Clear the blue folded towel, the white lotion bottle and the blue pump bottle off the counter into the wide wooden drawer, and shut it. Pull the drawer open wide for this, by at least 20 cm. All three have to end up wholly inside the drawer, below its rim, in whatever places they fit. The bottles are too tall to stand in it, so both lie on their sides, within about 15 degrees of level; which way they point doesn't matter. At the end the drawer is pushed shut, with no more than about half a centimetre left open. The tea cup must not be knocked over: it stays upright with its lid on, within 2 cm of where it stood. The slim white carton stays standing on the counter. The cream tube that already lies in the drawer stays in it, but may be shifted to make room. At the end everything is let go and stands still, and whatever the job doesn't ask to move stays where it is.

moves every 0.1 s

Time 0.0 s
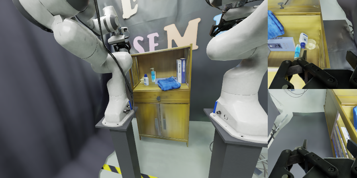C518 R652496429514589544405500530088e591447292 L482493482516588545405500532088e446450336

R496518504495502498500
R492537508491504497500
R487560513485507495500
R486575517482509493500
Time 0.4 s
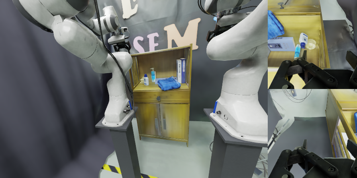C518 R648503430515591538405502532088e591446294 L482493482516588545405500532088e446450336

R485584518481510491500
R484587519480510491500
R481587517482509491500
R477586516483508492500
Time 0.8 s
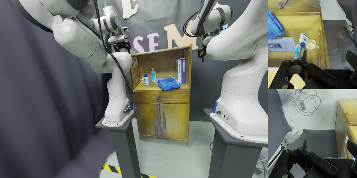C518 R642527433526595519409518539088e590434311 L482493482516588545405500532088e446450336

R470585512486507492500
R465584509488507493500
R459577506492505493500
R455571504495504494500
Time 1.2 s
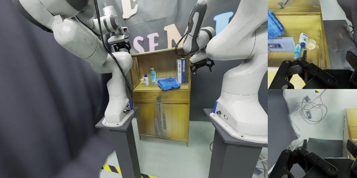C518 R630554433538592504415534541088e591425336 L482493482516588545405500532088e446450336

R451562506498502497500
R449555508501502499500
R448548512503501502500
R447543515504501504500
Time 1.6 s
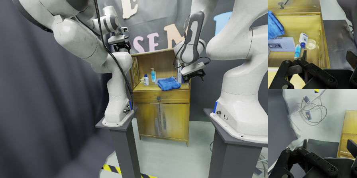C518 R617570433544590505417538540088e595423353 L482493482516588545405500532088e446450336

R445539519505500507500
R442536523506500509500
R435535528508500512500
R431535531508500514500
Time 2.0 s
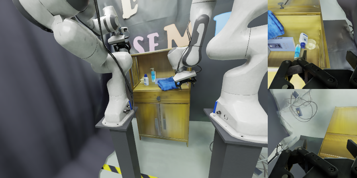C518 R601579438539591515413530540088e607425370 L482493482516588545405500532088e446450336

R424535536510499516500
R420535539511498517500
R419534542513497517500
R419533545514496517500
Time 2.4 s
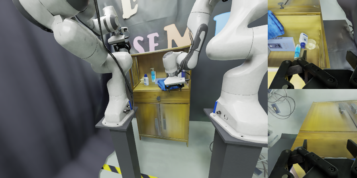C518 R579586449522593529408510538088e619433389 L482493482516588545405500532088e446450336

R420534547514496517500
R421535549514496517500
R430535547512496515500
R439536544511497513500e494555554
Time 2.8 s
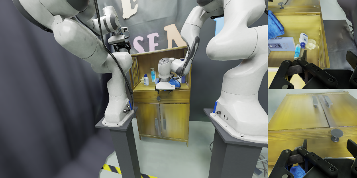C518 R557593462505590544406490531088e620445405 L482493482516588545405500532088e446450336

R458536537507499509500
R474536532504500506500
R486537529502501503500
R492537528
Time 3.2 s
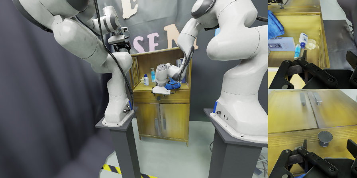C518 R550601469500588548406484530088e619455414 L482493482516588545405500532088e446450336

R494535524
R494532521
R494523515
R494515511
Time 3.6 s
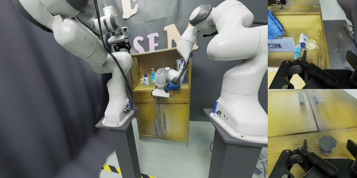C518 R550609474500588548406483531088e620464420 L482493482516588545405500532088e446450336

R495508508
R496504507
R497503506
R498503505
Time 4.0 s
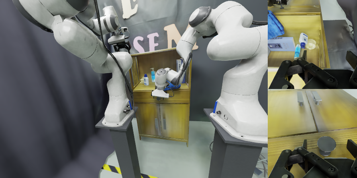C518 R549610475500588548406483531088e619465421 L482493482516588545405500532088e446450336

R498503504
R499503503
R499502501
hold
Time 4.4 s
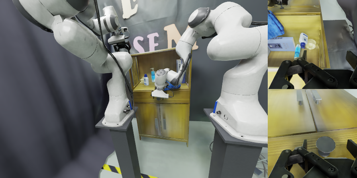C518 R549611476500587549406483530088e619466421 L482493482516588545405500532088e446450336

hold
hold
hold
hold
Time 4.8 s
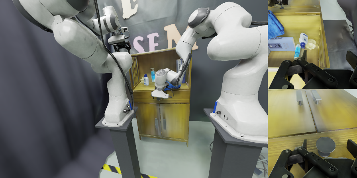C518 R549611476500587549406483530088e619466421 L482493482516588545405500532088e446450336

R502497498500500500460
R504495496500500500460
R504495496500499500460
R504495496500499500460
